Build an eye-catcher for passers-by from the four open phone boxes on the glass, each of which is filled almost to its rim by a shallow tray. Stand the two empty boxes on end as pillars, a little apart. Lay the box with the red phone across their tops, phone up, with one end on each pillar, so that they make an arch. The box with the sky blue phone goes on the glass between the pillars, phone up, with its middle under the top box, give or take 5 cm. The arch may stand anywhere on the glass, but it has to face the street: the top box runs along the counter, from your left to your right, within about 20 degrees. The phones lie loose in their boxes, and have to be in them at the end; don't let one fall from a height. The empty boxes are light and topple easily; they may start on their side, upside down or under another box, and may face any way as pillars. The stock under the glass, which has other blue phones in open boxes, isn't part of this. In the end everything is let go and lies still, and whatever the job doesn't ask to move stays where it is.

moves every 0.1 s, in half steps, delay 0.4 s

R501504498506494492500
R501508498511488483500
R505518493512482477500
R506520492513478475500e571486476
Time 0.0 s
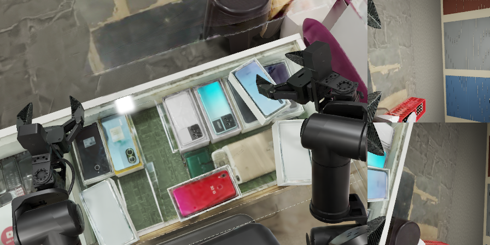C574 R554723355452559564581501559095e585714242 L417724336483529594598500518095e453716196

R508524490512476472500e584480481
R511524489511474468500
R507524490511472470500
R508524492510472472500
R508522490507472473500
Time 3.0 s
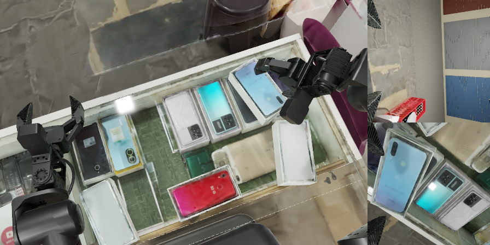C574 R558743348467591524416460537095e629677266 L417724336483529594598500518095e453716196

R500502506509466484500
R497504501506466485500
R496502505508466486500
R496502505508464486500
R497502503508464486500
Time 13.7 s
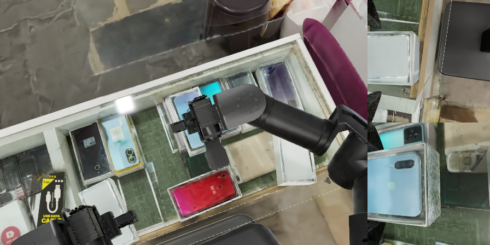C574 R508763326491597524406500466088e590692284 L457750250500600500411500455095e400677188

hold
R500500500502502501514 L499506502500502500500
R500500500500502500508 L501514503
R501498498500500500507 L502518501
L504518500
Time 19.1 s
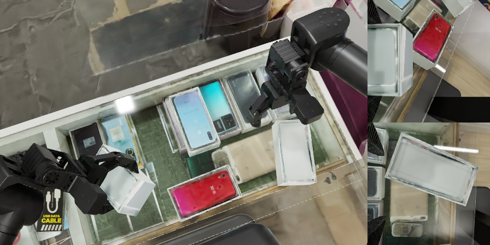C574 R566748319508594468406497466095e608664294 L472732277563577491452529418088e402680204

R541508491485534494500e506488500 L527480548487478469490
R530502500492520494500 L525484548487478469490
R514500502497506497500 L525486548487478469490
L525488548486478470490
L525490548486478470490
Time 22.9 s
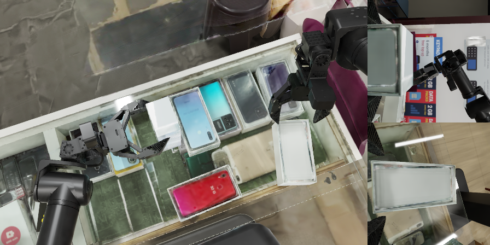C574 R577749316502586450400500497095e608659296 L495731319594500534534500406088e431705216

R502514490 L492492499
R503514488 L484490496
R503516488 L471486492
R503516488 L462480488
R502516490 L452476486
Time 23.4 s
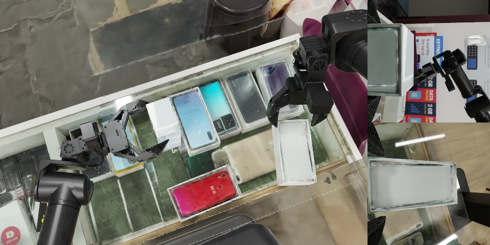C574 R577753314502587450400500497095e608660295 L495731319594500533533500406094e431705216

R502516490 L449472483
R501518487 L445470481
R500522485 L443470480
R501524483 L444470483
R503522484 L452474484
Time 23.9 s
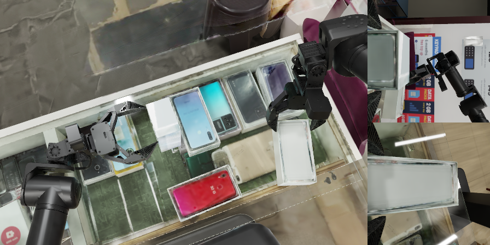C574 R577756312502587450400500497095e609662295 L486726316594500533533499406094e426703212

R503516488 L464480487
R503508493500500500484 L481490494
R502502496500500500484 L492496499
R501500498500500500486
R501500498500502500492
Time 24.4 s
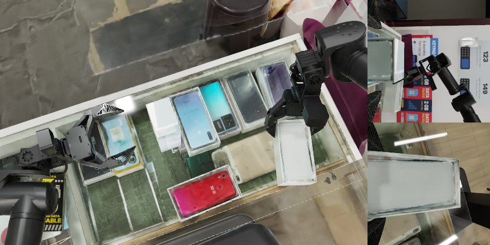C574 R577761309502587450400500497095e609663294 L474719312594500533533499406094e419699208

R501490498500502500492
R503482499500500500492
R501478503
R501480503
R502482501
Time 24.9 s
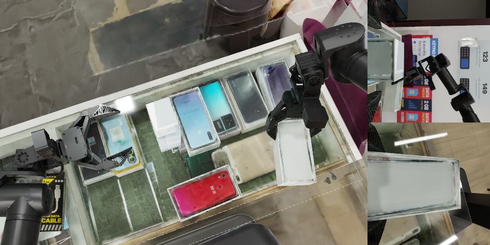C574 R577761309501587450400500497087e610663294 L474719311594500533533499406094e419699207

R502484501
R501486503
R501486503
R500486500
R500490500
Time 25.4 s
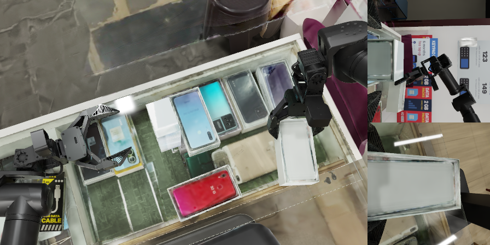C574 R577756309502587450400500497087e612661293 L473719312594500533533500406094e418699207

R502496501
hold
hold
hold
R492486508510500502490 L510506491498492504500
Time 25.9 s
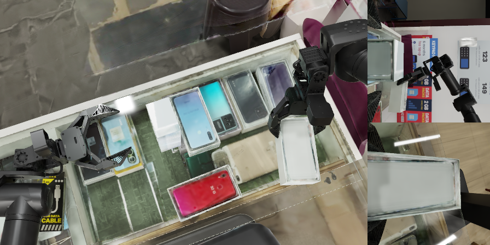C574 R577754309502587450400500497087e615658292 L473719312594500533533500406094e418699205

R481474514518498503490 L520512484498482506500
R467458521529496508490 L534526465493476510500
R461452525536494508490 L545532456492474514500
R461448527539494510490 L552532448489476515500
R461450527539494510490 L554532449488478512500
R461454525537494509490 L553532446488484512500
R459456524537494509490 L552532448488486512500
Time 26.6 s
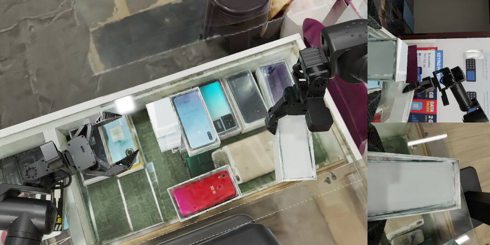C574 R572748312500594467400498494087e622653288 L478722309586509550550501413094e415697194

R459460524538494507490 L553530451488490512500
R460460522538492507490 L556530450486494512500
R458464522537492509490 L553528453488498512500
R460466522537494509490 L553528453488502512500
R461470520538494507490 L552528455488508512500
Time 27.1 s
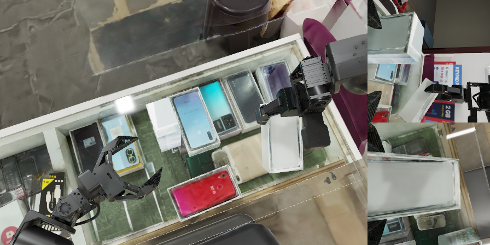C574 R563738320495600501401495488087e631647279 L489730298574524562564500423094e412692180

R461474516536494507490 L552528455488510512500
R460480513536492508490 L550526458489514515500
R461484514536492508490 L552522459490518513500
R462488512534494506490 L551520461492524514500
R460492512534494506490 L551522461492528514500
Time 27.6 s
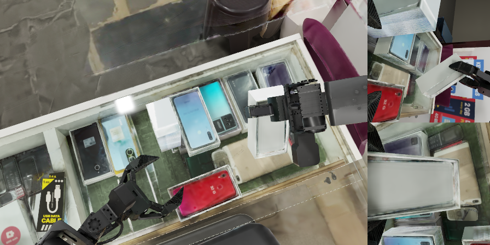C574 R553729327487593535402494480087e635645274 L500739287571540557563500422094e412692178

R459500511534492508490 L550520463493530512500
R459506509532492507490 L547520466495532513500
R458516506532492507490 L529510482499518508500
R458522506532494507490 L512500498
R477526499516496504490 L504500500
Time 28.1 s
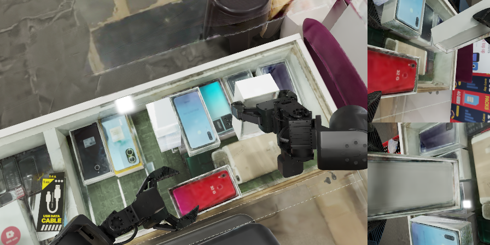C574 R543724335479573565404496473087e635648273 L512746276575554537544499410094e413694184

R481530494507496503490e488536503 L504500500
R481520505512498503490e486538503 L504498500
R481528499510498502490
R484524497508498501490
R488520497
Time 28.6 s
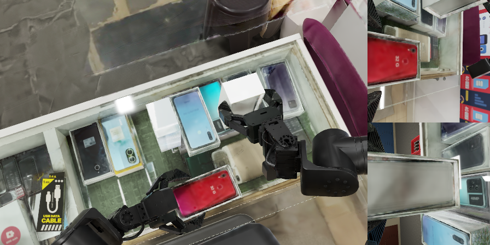C574 R536726338472555579405499468087e632656276 L515747274576557531537500407094e414696189

R490516493
R492512494
R491512496
R491512496
R491510496
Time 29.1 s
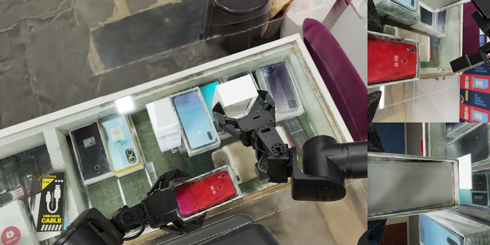C574 R533731338471550582406500467087e629662277 L516747274576557531537500407094e414696189

R494506498
hold
hold
hold
hold
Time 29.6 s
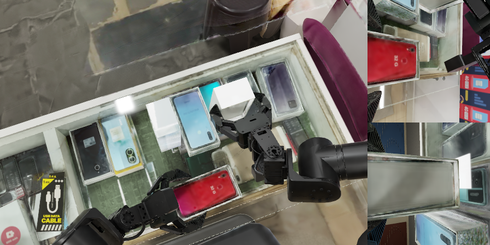C574 R531734338471550582406500467087e627664278 L516747274576557531537500407094e414696189

R499500497499500502514 L504506502
R499500497499500502508 L507510503
R499498497500500500507 L509512504
R501498498 L508512506
R503494493 L508514506
R505492487 L509514504
R510486476 L510514502
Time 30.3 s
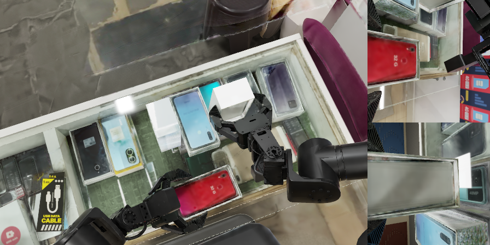C574 R531734338471550582406500467094e627664278 L517749275576557531537500407094e415697190

R514482467 L509514504
R517478459 L507514503
R521476455 L507514503
R534474471 L509516504
R547476487 L511518505
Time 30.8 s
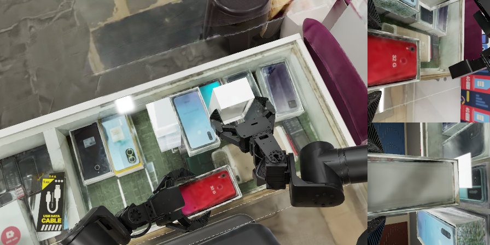C574 R532731333471549582406500467095e629663276 L519752276576557531537500407094e417699191

R558476507 L513520505
R560476517 L513522505
R564474523 L507514503498502499483
R563470525 L502506501498502499483
R562472524 L499500502500500500486
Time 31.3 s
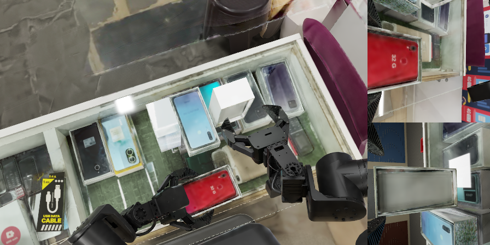C574 R541725328470550581406499466095e637654268 L522756277576557531537501407094e420701192

R553474523 L500500500500500500490
R542480518 L500498500500500500490
R521486511 L500490500500500500490
R508492506 L500482500
R501496503 L499474502
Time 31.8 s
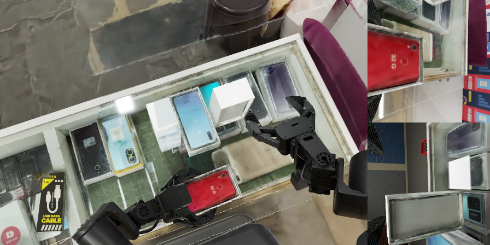C574 R554720332471550581406499466095e643643259 L523757277576557530536500407089e421702193

R501496503 L498476504
R501496503 L499480502
R501496503 L499482502
L499482502
L499482502
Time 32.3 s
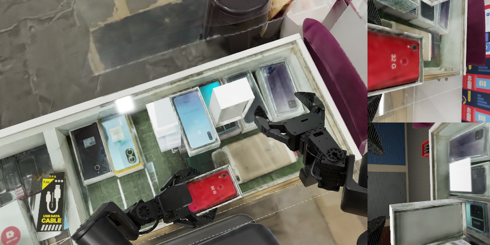C574 R556719333471550582406500467095e644640257 L523754277576558529536499407089e420702193

L499482502
L499488502
L499492502
L499496502
L499496502
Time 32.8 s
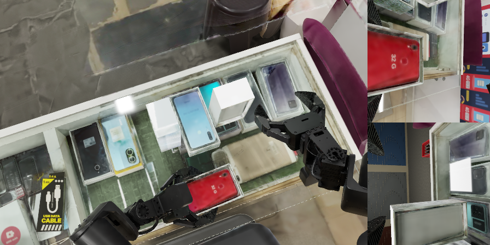C574 R556718333471550582406500467095e644640257 L523751277576558529536499407089e420701194

L499496502
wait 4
L498486510
L498472521
L497452533
L498438536
L499430539
L499430539
